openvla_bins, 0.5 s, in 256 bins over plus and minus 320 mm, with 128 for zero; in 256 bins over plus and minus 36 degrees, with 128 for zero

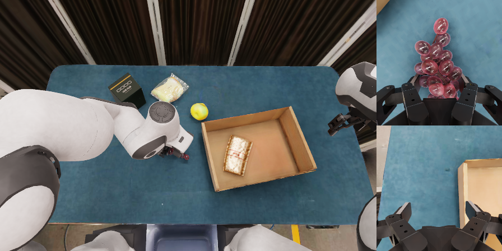R 516 16 719, 4 55 84, -98 18 -7, 85. L -72 83 882, -1 36 93, -55 78 -31, 58. Camera 885, 1 -36 -93

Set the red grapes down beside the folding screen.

128 128 128 128 128 128 254 131 128 132 128 128 128 174
